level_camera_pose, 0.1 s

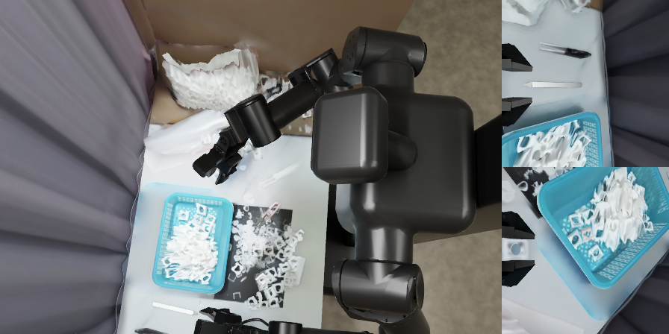R -108 1267 284, -33 87 -36, -72 1 69, 26. L -131 1260 -128, -67 73 14, 20 0 98, 32. Camera 1366, 0 97 24, 100 0 0
R473817321467587464428501569026 L467815218433573514520500598032

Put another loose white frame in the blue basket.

R462815308471587461419500559000 L467815218433573514520500598034
